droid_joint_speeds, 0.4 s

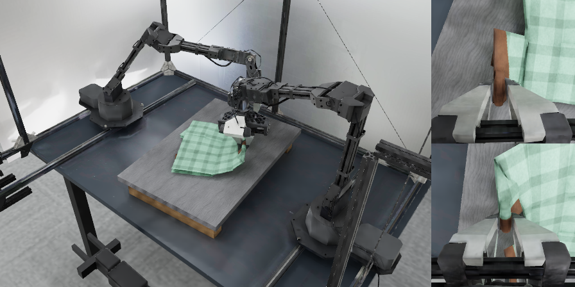R joints -4 -1 18 -4 73 -114, 30 -134 163, 6 -3 -100, -40 92 -5, 12. L joints 24 36 -33 -22 81 86, 157 -68 161, -32 -27 -91, -52 85 -7, 12. Camera -827 -729 989, 60 50 -62, 64 -77 0

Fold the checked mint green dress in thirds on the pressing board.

[-0.01, 0.16, -0.89, -0.10, 0.75, -0.01, 1.00, 0.13, -0.35, -0.06, -0.08, 0.15, 0.29, 1.00]
